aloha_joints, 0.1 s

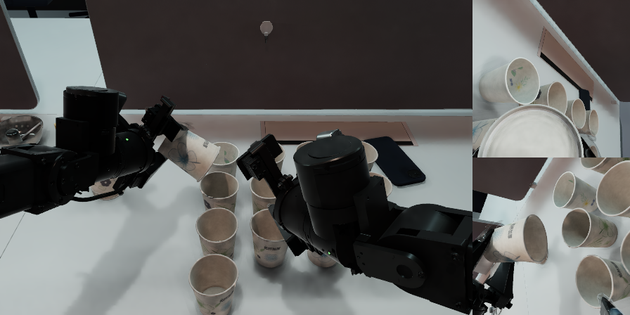R joints 47 78 57 -3 19 75, 340 -21 212, 80 41 -43, -20 -50 -85, 86. L joints -19 92 66 2 10 -59, 463 111 188, 77 -46 -44, 14 -55 82, 56. Camera -34 11 583, 76 0 -65, 0 -100 0
[-0.338, 1.604, 1.158, 0.034, 0.169, -1.029, 0.63, 0.823, 1.360, 1.003, -0.050, 0.339, 1.313, 0.98]

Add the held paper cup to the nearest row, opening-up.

[-0.492, 1.588, 1.115, 0.091, 0.007, -1.490, 0.56, 0.757, 1.374, 1.021, -0.037, 0.266, 1.634, 0.99]
